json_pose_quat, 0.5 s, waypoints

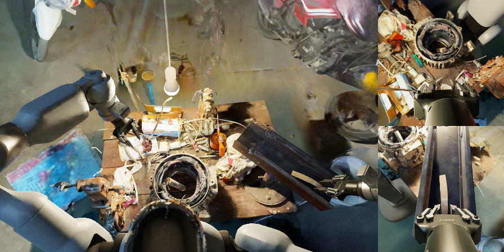R 217 -544 285, 28 34 -90, 78 -63 0, 26. L 392 158 324, -18 -25 -95, -82 57 1, 40. Camera -2 -31 1217, 46 -2 -89, -2 -100 2
{"right": {"position": [0.217, -0.544, 0.285], "rotation": [0.098, -0.880, -0.418, -0.204], "gripper": 0.026}, "left": {"position": [0.392, 0.158, 0.324], "rotation": [0.138, 0.460, -0.874, 0.069], "gripper": 0.040}}

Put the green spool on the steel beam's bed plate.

{"right": {"position": [0.227, -0.524, 0.365], "rotation": [0.096, -0.878, -0.422, -0.202], "gripper": 0.027}, "left": {"position": [0.393, 0.157, 0.323], "rotation": [0.139, 0.461, -0.874, 0.070]}}
